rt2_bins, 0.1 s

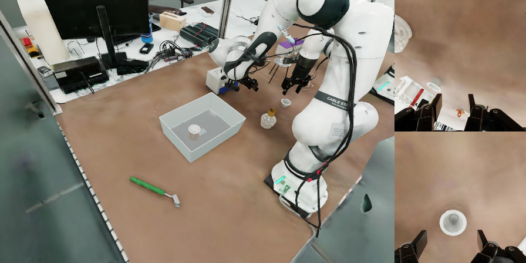R 298 134 92, 1 -1 -100, -40 -92 1, 78. L 435 295 108, -32 -63 -71, 94 -9 -34, 44. Camera -57 1133 788, 48 -45 -76, -62 -78 7

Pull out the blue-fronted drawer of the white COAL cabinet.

0 128 128 128 128 128 128 32 130 130 125 133 119 117 129
